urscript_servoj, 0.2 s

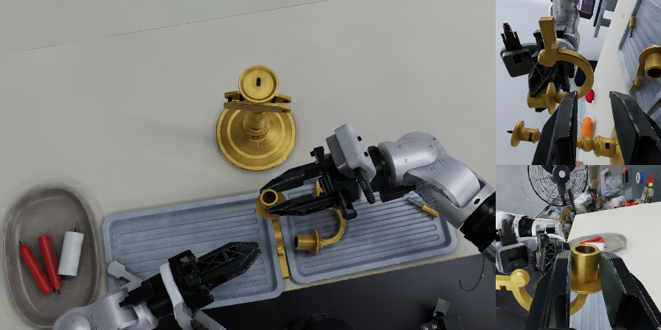R joints -49 -51 45 7 68 2 61, 254 0 147, -10 99 4, 97 10 -22, 20. L joints -14 39 -10 4 50 -68 7, 205 35 95, 25 -97 3, -21 -8 -98, 25. Camera 142 50 822, 22 -4 -97, -19 -98 0
servoj([-0.8475, -0.8888, 0.7782, 0.1230, 1.1810, 0.0300, 1.0630]) # right
rq_move(193) # right
servoj([-0.2366, 0.6798, -0.1792, 0.0688, 0.8678, -1.1812, 0.1208]) # left
rq_move(178) # left

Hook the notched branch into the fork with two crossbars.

rq_move(233) # right
servoj([-0.2643, 0.6344, -0.2181, 0.0479, 0.8490, -1.1268, 0.0662]) # left
rq_move(180) # left
